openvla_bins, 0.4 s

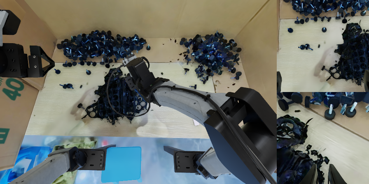R -28 -87 610, -33 -37 87, 85 -51 11, 15. L -284 -78 335, 1 -17 99, 100 3 -1, 98. Camera 607, -1 -34 -94

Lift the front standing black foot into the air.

106 104 152 145 128 154 37 128 128 128 128 128 128 255
